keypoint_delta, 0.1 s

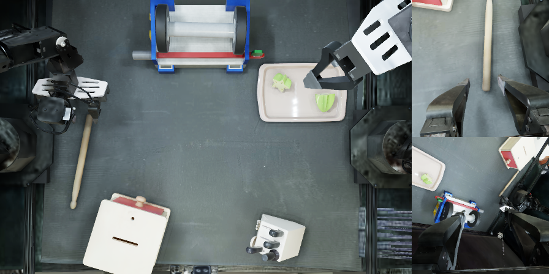R 161 431 99, -37 89 -28, -73 -46 -51, 56. L -277 792 65, -2 78 -63, -100 1 5, 43. Camera 854, 1 100 3, 100 -1 0

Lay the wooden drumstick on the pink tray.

R500500500503502502497498497 L498505488484497503492499493
